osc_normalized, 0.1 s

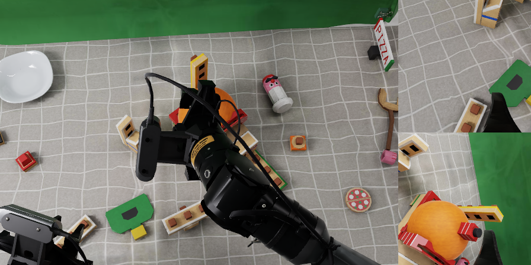R 389 39 298, 76 21 -61, 65 -18 74, 51. L 251 242 181, 67 -27 -69, -38 -92 -1, 34. Camera 94 41 929, 38 -3 -92, -7 -100 0

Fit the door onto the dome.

[-0.030, 0.044, -0.035, -0.021, -0.019, 0.064, -0.03, 0.003, 0.001, 0.002, 0.000, 0.000, 0.000, 0.35]
